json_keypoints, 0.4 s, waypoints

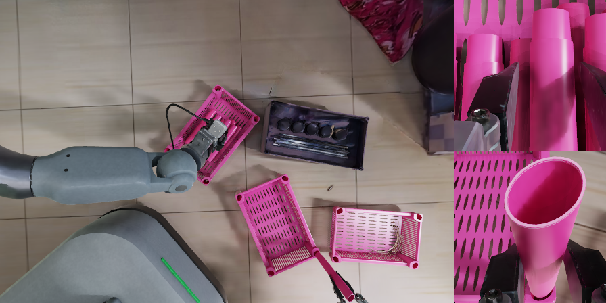R 366 -304 171, 20 82 -54, 97 -24 0, 22. L 411 258 37, 56 11 -82, 19 -98 0, 33. Camera 366 187 750, 0 -1 -100, 76 -65 0
{"right": {"points": [342.0, -402.0, 235.9, 345.9, -299.1, 170.9, 386.7, -309.1, 171.0]}, "left": {"points": [343.3, 244.8, 135.4, 415.7, 232.1, 37.0, 406.0, 283.9, 37.2]}}

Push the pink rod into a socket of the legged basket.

{"right": {"points": [345.0, -387.8, 236.8, 358.7, -294.5, 162.0, 378.1, -299.5, 162.0]}, "left": {"points": [343.2, 244.9, 135.4, 415.6, 232.7, 37.0, 406.1, 283.3, 37.2]}}
